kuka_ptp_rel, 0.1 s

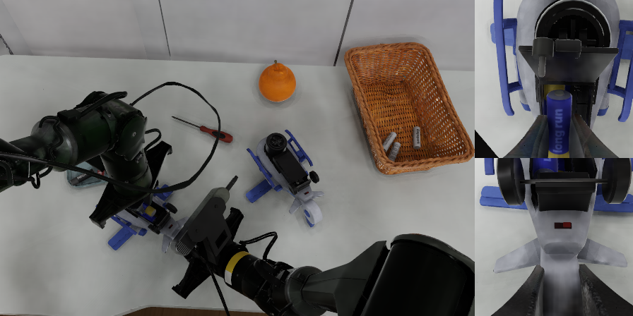R joints 62 123 -45 4 -40 -1, 233 109 62, 41 72 -56, 87 -50 0, 16. L joints -27 100 -61 2 59 -87, 271 181 120, -6 2 -100, 87 -49 -6, 13. Camera 16 0 761, 48 4 -88, 7 -100 0

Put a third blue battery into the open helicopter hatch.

R: GRIP(0.0)
L: PTP_REL {A1 -0.05, A2 0.02, A3 -0.05, A4 0.11, A5 0.05, A6 -0.13}
L: GRIP(6.2)
